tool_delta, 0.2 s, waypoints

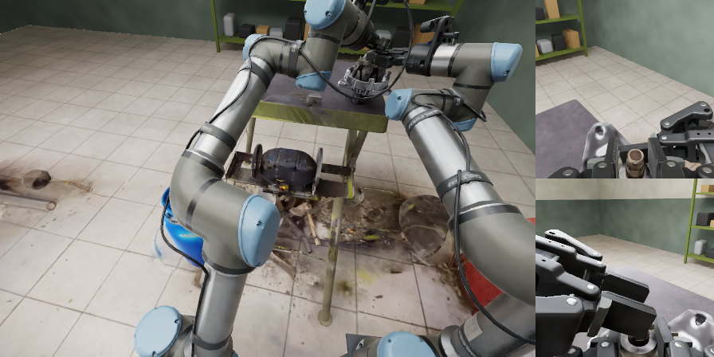R 328 259 758, -61 21 76, 78 0 63, 31. L 324 231 755, 70 39 60, 65 0 -76, 28. Camera 1331, 2 73 68, 100 -2 0

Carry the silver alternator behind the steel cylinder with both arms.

R500500500500500500470 L499500504500500500499
